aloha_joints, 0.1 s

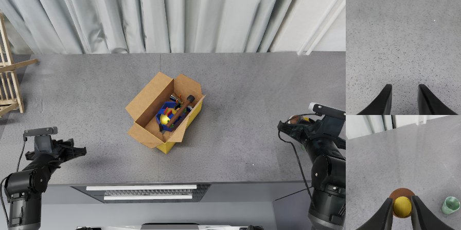R joints -18 60 -80 1 59 2, 284 -371 299, 78 -24 -58, -31 -95 -2, 19. L joints 9 54 -56 -6 52 6, 268 320 190, 70 5 -71, 8 -100 1, 25. Camera 6 -14 864, 47 0 -88, 0 -100 0
[0.154, 0.936, -0.980, -0.110, 0.911, 0.104, 0.25, -0.315, 1.047, -1.388, 0.021, 1.028, 0.031, 0.19]

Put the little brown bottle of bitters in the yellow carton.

[0.159, 0.988, -0.986, -0.087, 0.898, 0.103, 0.24, -0.071, 1.059, -1.520, -0.001, 1.037, 0.034, 0.06]
